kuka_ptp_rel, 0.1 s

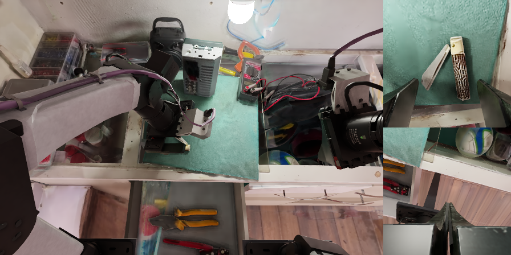R joints -12 66 65 -72 -9 -26, 200 -260 173, 32 9 -94, 27 -96 -1, 0. L joints -25 106 69 -49 23 74, 288 55 33, -10 -39 -92, -98 18 2, 83. Camera 77 -7 568, 41 1 -91, 1 -100 0

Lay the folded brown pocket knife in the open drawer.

L: PTP_REL {A1 0.01, A2 0.25, A3 -0.39, A4 0.65, A5 0.02, A6 -0.09}
L: GRIP(83.9)
